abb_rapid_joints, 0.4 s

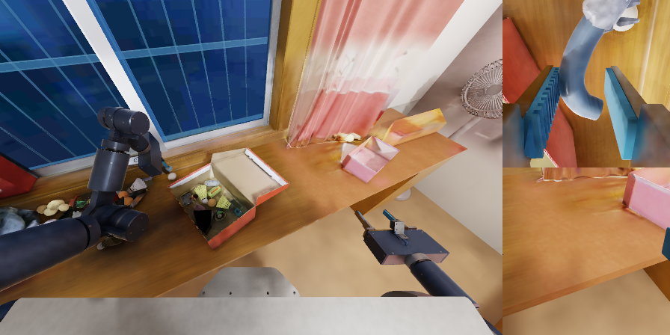R joints 46 -91 73 133 -36 -25 -156, 379 -427 192, 93 1 -38, 2 -100 3, 91. L joints -131 -98 102 -85 -3 115 -125, 610 377 155, 19 -5 -98, 93 34 16, 26. Torso joints 567. Base. Camera 152 -3 716, 64 -1 -77, 0 -100 1
T_ROB_R: MoveAbsJ [46.5,-91.1,73.3,133.0,-36.2,-25.3,-155.6], vmax, fine, tool0;
T_ROB_R: g_MoveTo 91.4;
T_ROB_L: MoveAbsJ [-130.7,-97.6,101.9,-85.4,-2.7,115.3,-125.2], vmax, fine, tool0;
T_ROB_L: g_MoveTo 26.3;
Set_torso [566.9];
Set_base [0.0,0.0,0.0];

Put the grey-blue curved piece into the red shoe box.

T_ROB_L: MoveAbsJ [-130.3,-95.2,123.4,-95.4,-19.8,119.3,-110.0], vmax, fine, tool0;
T_ROB_L: g_MoveTo 0.0;
Set_base [-0.1,0.0,0.0];
